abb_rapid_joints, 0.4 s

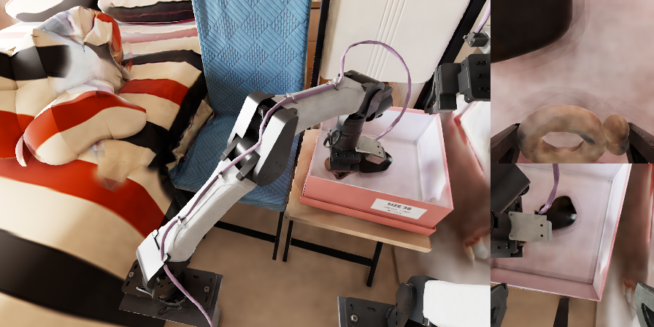R joints -12 75 90 -78 -6 -11, 282 -274 305, 46 0 -89, 1 -100 0, 90. L joints -46 150 140 -76 -1 44, 363 -138 50, 5 -4 -100, -100 -1 -5, 74. Camera -82 -5 559, 63 19 -76, 18 -98 -10
T_ROB_R: MoveAbsJ [-12.3,75.4,90.3,-77.9,-5.6,-11.2], vmax, fine, tool0;
T_ROB_R: g_MoveTo 89.6;
T_ROB_L: MoveAbsJ [-45.7,150.3,140.4,-76.2,-0.6,43.8], vmax, fine, tool0;
T_ROB_L: g_MoveTo 73.7;

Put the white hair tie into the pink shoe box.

T_ROB_L: MoveAbsJ [-46.4,153.4,142.9,-75.8,-0.4,43.5], vmax, fine, tool0;
T_ROB_L: g_MoveTo 70.6;
